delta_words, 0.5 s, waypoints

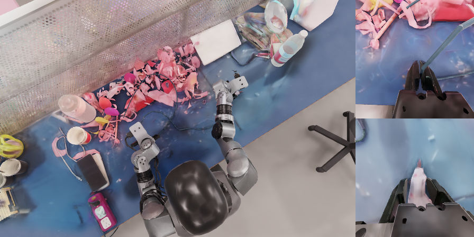R 261 932 335, 53 83 18, 33 -1 -94, 37. L -157 921 133, -32 83 45, 82 1 57, 3. Camera 952, 0 98 22, 100 0 0

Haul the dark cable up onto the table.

R left 1 down 2 near 1 ccw 1 tipright 1 close 37 L right 5 down 5 near 4 tipnear 1 cw 1 tipright 1 close 3
